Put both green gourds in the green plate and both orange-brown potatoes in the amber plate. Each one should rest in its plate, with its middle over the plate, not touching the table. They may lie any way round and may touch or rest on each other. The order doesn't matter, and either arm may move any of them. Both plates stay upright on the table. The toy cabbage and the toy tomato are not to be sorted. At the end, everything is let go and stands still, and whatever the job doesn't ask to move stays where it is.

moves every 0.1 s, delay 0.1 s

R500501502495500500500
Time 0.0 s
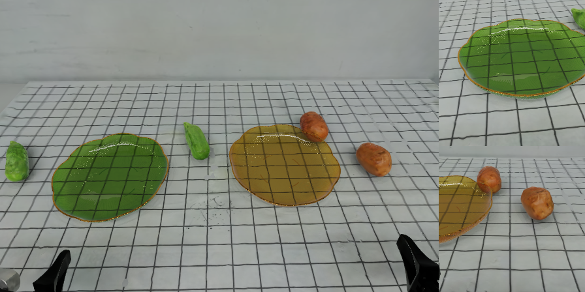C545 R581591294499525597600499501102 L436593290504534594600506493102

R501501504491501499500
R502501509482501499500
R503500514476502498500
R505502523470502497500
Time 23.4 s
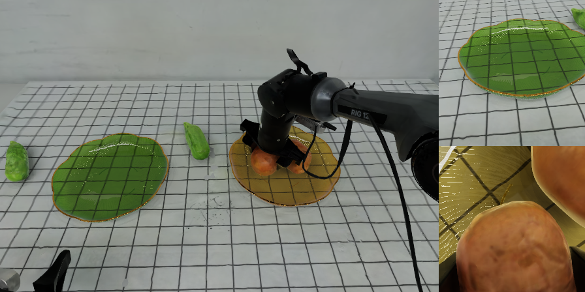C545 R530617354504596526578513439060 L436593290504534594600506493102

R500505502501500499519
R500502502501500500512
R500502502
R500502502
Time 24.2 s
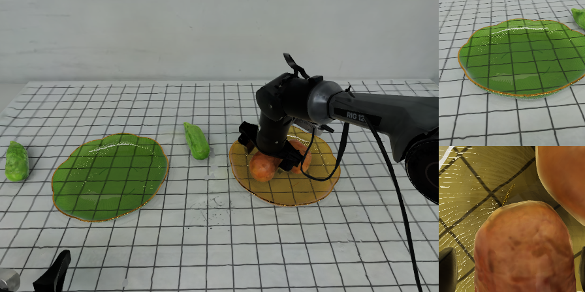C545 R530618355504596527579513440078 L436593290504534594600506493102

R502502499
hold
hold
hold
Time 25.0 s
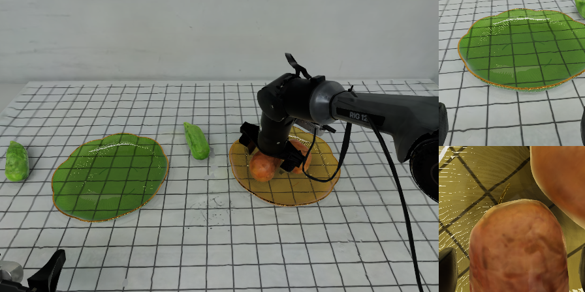C545 R530616354504596528579514440078 L436594290503541591600505494085

R534445477500505500523 L481501522470489498500
R542453474497507498523 L477502526469487497500
R537469477495506498513 L473504533470487496500
R528480481496505499500 L471505537470486494500
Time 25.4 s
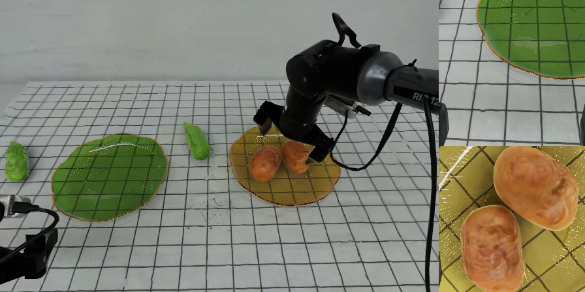C545 R540599348505595530576516436100 L429594298493569572600504506085

R515490488497503500500 L466506542472485493500
R507495493 L462506545473484492500
R503497495 L458507549476485492500
R502497496 L456507550478486493500
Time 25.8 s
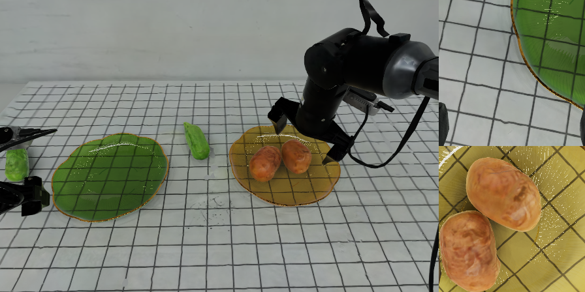C545 R545596345508596528574513434100 L418596313490588546598500522085

R502497497 L456507551481487494500
R501497497 L456507552484488494500
R501497497 L456507552487489495500
R501498498 L455506552490490496500
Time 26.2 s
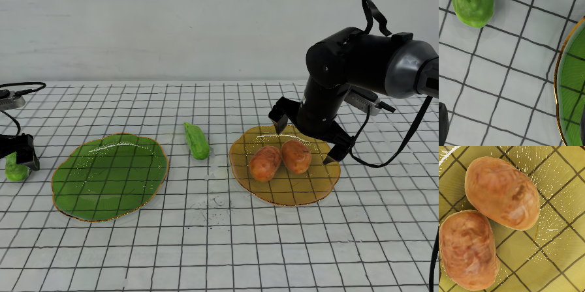C545 R545596345507596527573514433100 L404599332491596526594499535085

L458505548493491497500
L461504545495492498500
L471503532497494499500
L480502521498496500500
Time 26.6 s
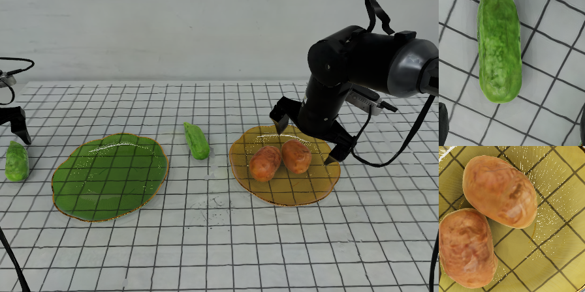C545 R545596345507596527573513433100 L390601349492598519590499544085

L490501509
L495500502
L498499498
L499499497
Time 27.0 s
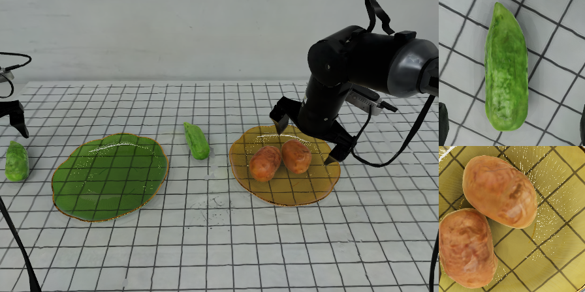C545 R545596345507596527573513433100 L386602354491598518589499546085

L499499498
L499499498
L499499498
hold
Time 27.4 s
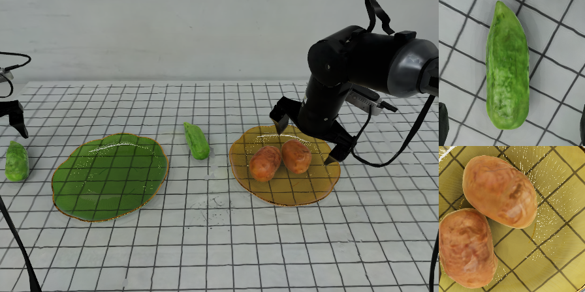C545 R545596344507596527573513433100 L386602353491598517589500546085

hold
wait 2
L499506502499500499500
L497513503498499499500
L495526506497498498500
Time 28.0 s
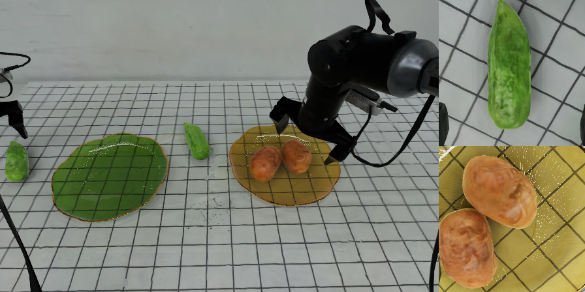C545 R545596344507596527573513433100 L386602353492598516588500547085

L493536507495497497500
L493541508495497497500
L493541508495497498500
L495534507496498498500
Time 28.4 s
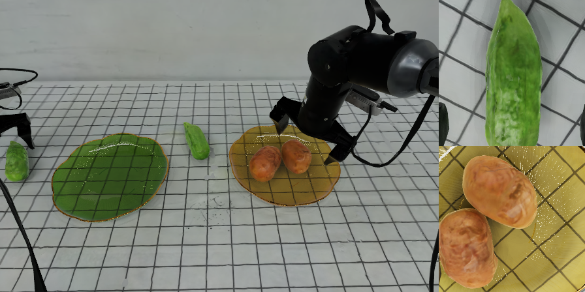C545 R545596344507596527573513433100 L384614355494599510587500549085

L496527506497499499500
L498518504
L499512503
L499504503500500500460
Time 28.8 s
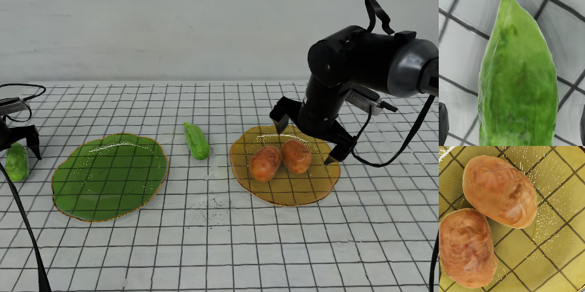C545 R545596344507596527573513433100 L383623356496600505586501550085

L499499503501500500460
L499497503501500500460
L500498502501500500460
L500498502501500500460
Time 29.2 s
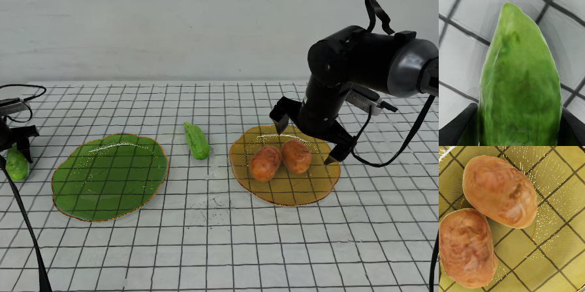C545 R545596344507596527573513433100 L383623357496600506586501551042

L500499501500500500460
L500499501500500500461
L501500500500500500461
hold
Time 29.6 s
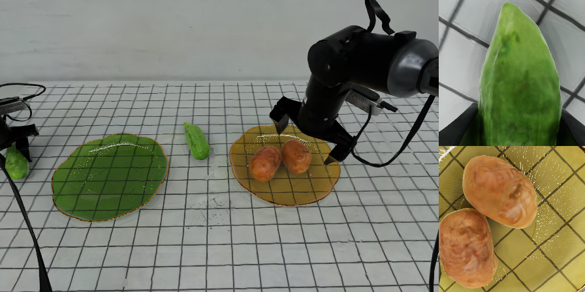C545 R545596344507596527573513433100 L382623357496600506586501551041

hold
L502491499502501501505
L504481499503501501500
L519464494505499502500
L534450491508498503500
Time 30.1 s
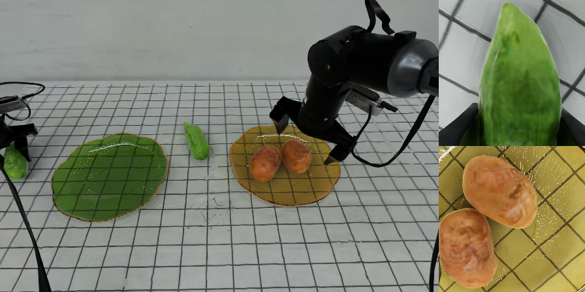C545 R545596344507596527573513433100 L383620356495600507586501551041

L553454485508497503500
L566464485508498502500
L573481482506499501500
L575492480505499500500
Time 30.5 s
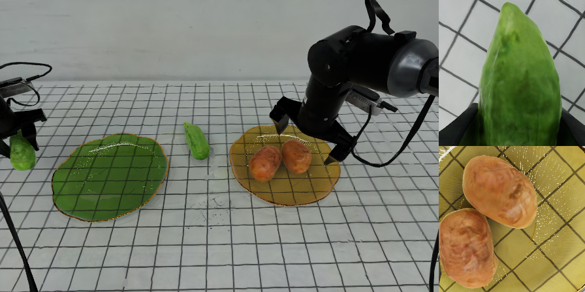C545 R545596344507596527573513433100 L400606350493599513585499553041

L574504479503500499500
L573511480502501498500
L563520483500502499500
L555525485498502499500
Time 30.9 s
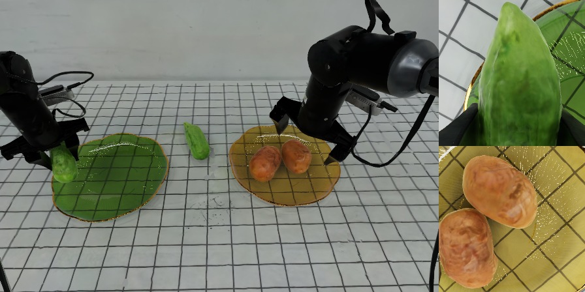C545 R545596344507596527573513433100 L425608342495599513585498553041

L538528490497502500500
L526529493496502500500
L514525497496502500500
L506521499496501501500
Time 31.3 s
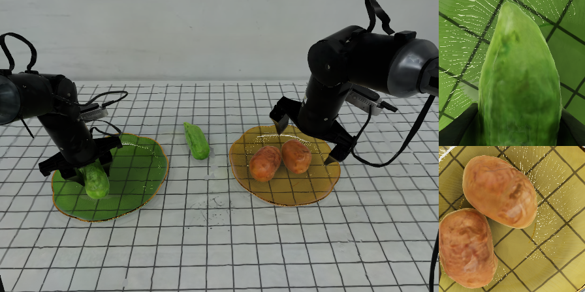C545 R545596344507596527573513433100 L437616338495600509586499551041

L503513500498501501521
L502507501500501500521
L502503502501501500513
L501502502
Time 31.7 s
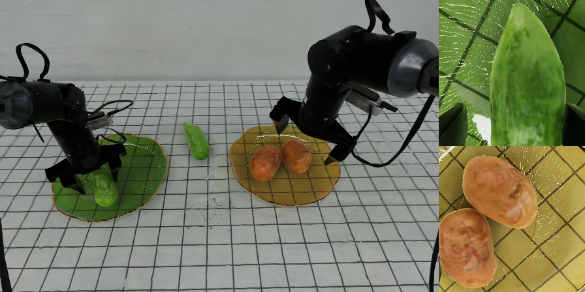C545 R545596344507596527573513433100 L438619338495600505586502551060

L501502502
L501502502
L501502501
L501502500
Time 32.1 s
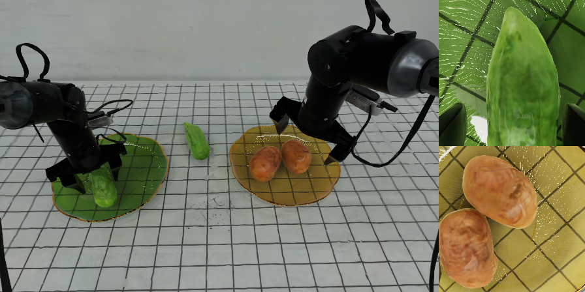C545 R545596344507596527573513433100 L438619338495600506586501551061

L501502499
L501502499
hold
hold
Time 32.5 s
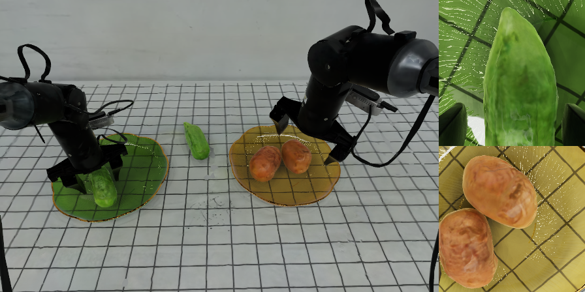C545 R545596344507596527573513433100 L438620338495600506586501551061

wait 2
L500488500503500500500
L500476500506500500500
L508453504512501500500
L515434509517502501500
L534442520515505503524
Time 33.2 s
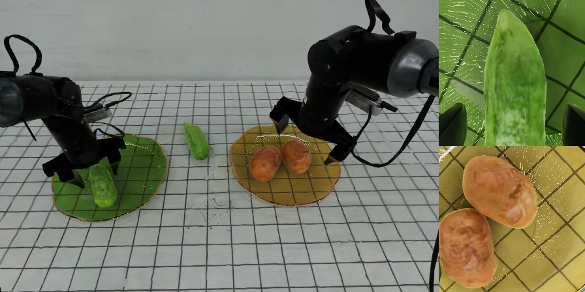C545 R545596344507596527573513433100 L440612339495599514587497549061

L550456531511506504524
L562476538507506505513
L565489540505505505500
L565498540505503505500
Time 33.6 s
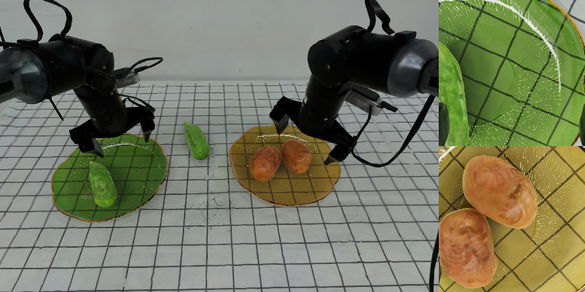C545 R545596344507596527573513433100 L457600350493596527591495541084

L564500540506501504500
L561500538508499502500
L557500536509498501500
L542499527507498500500
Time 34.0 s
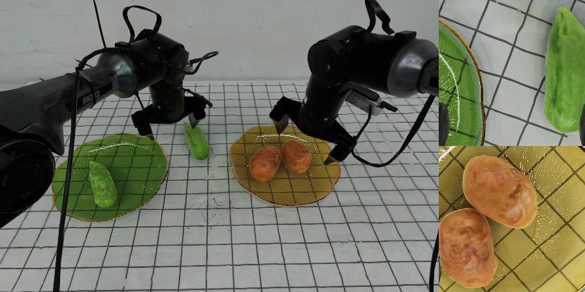C545 R545596344507596527573513433100 L479602363491593534593495537084

L528498519506498500500
L512496510503498500500
L503494505
L498493502
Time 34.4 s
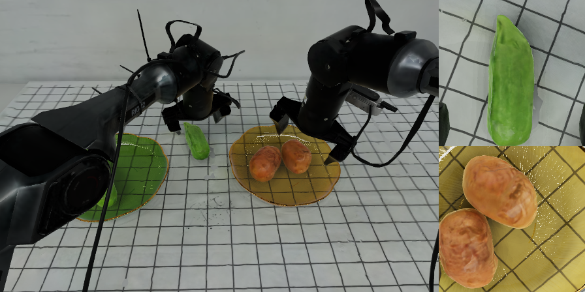C545 R545596344507596527573513433100 L490604369491591539593493536084

L497493501
L497494501
L497493501
L497494501
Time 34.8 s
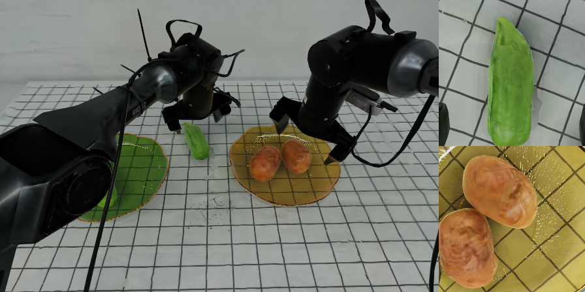C545 R545596344507596527573513433100 L490603369490591540593494537084

L498496501
L499498501
hold
hold
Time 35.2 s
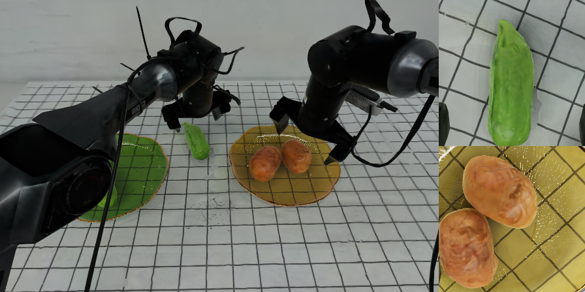C545 R545596344507596527573513433100 L490602369490591540592493538084

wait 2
L499506502
L499512503499500499500
L498526506497501498500
L498538509496501497500
L499545510495502496500
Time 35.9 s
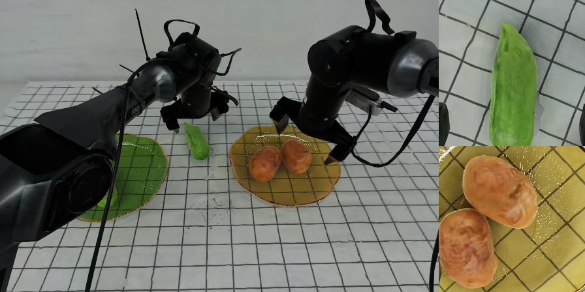C545 R545596344507596527573513433100 L488605371490592539592493539084

L501546509495502496500
L502539507496502498500
L503532505497501499500
L504521504
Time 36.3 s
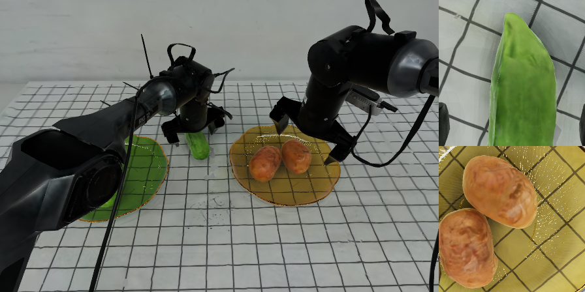C545 R545596344507596527573513433100 L487619373492594533592494540084

L505512505
L505503504501501498460
L505498504501501498460
L505497503501501498460
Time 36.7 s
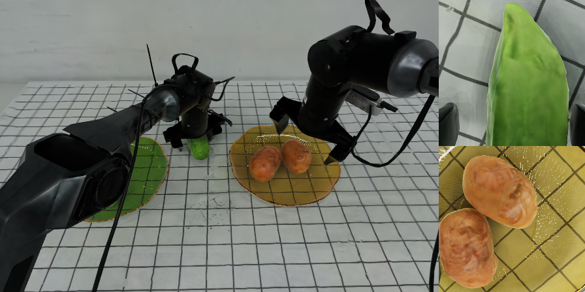C545 R545596344507596527573513433100 L487623373491594532592495540061

L504499501500501499460
L503502499500501499460
L503502499499501499460
L503502498499501499460
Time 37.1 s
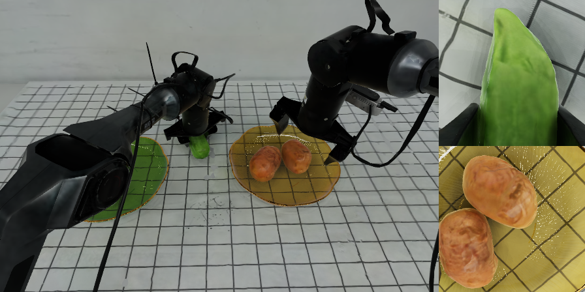C545 R545596344507596527573513433100 L488622374492594533592494540042

L502502499499501499460
L502502499
hold
hold
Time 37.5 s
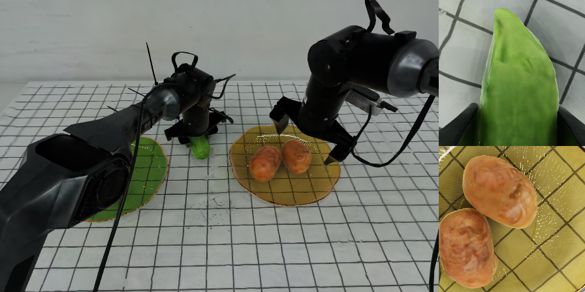C545 R545596344507596527573513433100 L488622374493594533592493539042

hold
hold
L499490499501500500505
L497480498503500499500
L484463488504497498500
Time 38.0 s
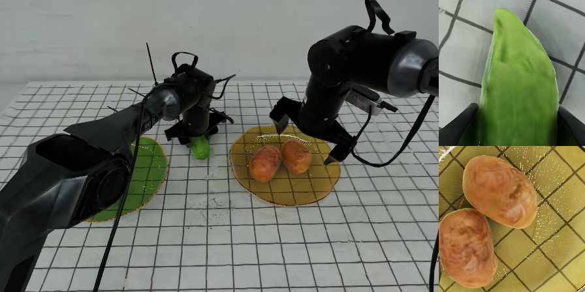C545 R545596344507596527573513433100 L488621374493594533592493539042

L471449480506493498500
L457451472508489497500
L448459467508486497500
L441479463507485498500
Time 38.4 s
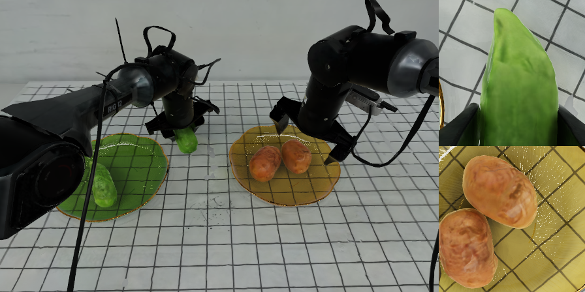C545 R545596344507596527573513433100 L479608366493593536589490545043

L439494461505485499500
L447513466502487500500
L456525471499488500500
L472531482497492501500
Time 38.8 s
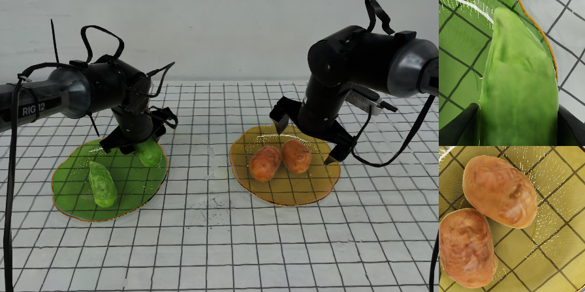C545 R545596344507596527573513433100 L460607353487592536580488559043

L483532489496495501500
L492524496497498501500
L496520499
L498512499499500501519
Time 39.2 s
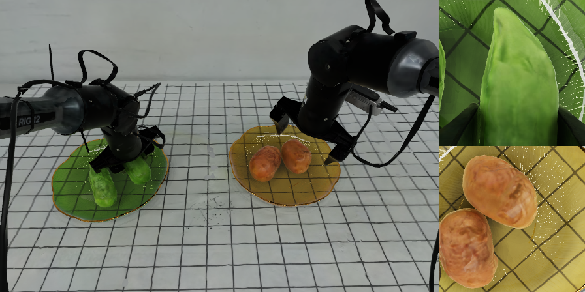C545 R545596344507596527573513433100 L454616349485594531577492564043

L498506500500500501519
L498503500500500501513
L498503499
L499503499
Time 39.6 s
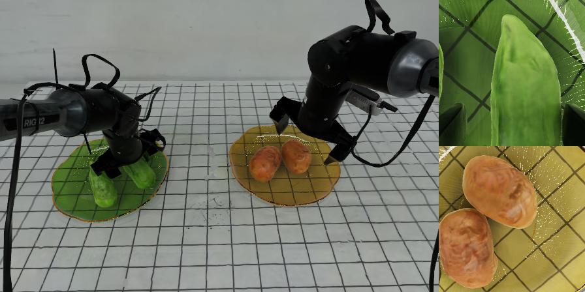C545 R545596344507596527573513433100 L454617349484594530577492564061

L499503499
L499503499
L499502499
L500501500
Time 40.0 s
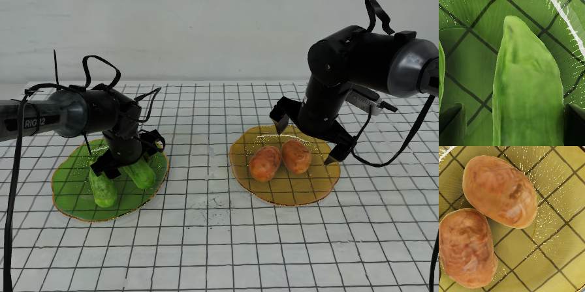C545 R545596344507596527573513433100 L453618349484594530577493564061

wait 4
L500494499501500500500
L501488499503500499500
L498474495505500498500
L495461492507499498500
